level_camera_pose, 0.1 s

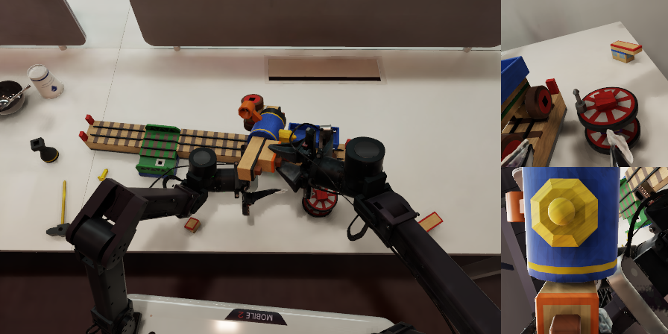R 46 601 316, -84 26 48, 8 92 -38, 31. L 59 756 332, 99 10 6, 3 27 -96, 51. Camera 878, 0 90 44, 100 0 0
R511650329416526548508592462031 L515689333599510506503527404051

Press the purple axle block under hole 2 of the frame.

R511650329416527548508592462000 L519695332599510504502518402052
